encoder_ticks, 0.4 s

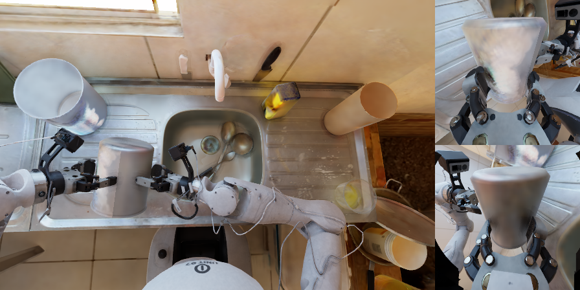R joints -31 -61 16 -115 32 19 5, 347 168 149, 28 95 -15, 35 -25 -90, 84. L joints 127 -4 -147 -118 -33 3 -72, 348 270 193, 24 -59 -77, -39 -79 48, 83. Camera 284 9 866, 21 -8 -97, -2 -100 8
1698,1358,2232,742,2414,2266,2108,84,3492,2006,371,710,1670,2085,1232,83

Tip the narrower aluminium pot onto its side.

1602,1348,2268,761,2564,2282,2090,79,3580,2240,435,894,1520,2074,1173,79
